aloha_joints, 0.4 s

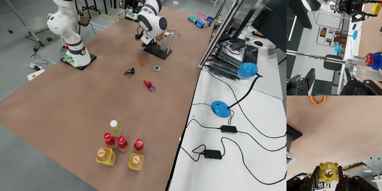R joints 15 22 4 -107 35 94 47, 402 -213 206, -65 40 -65, -60 -79 12, 40. L joints -102 -2 20 -145 110 108 -67, 301 34 338, 95 -30 -7, -13 -19 -97, 62. Camera 834 -1081 767, -20 53 -83, 89 44 6
[-1.774, -0.038, 0.343, -2.529, 1.923, 1.884, -1.164, 0.68, 0.269, 0.380, 0.076, -1.872, 0.608, 1.643, 0.813, 0.44]

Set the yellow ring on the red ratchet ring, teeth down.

[-1.771, -0.030, 0.352, -2.515, 1.903, 1.862, -1.105, 0.67, 0.277, 0.497, 0.120, -1.693, 0.693, 1.478, 0.930, 0.01]
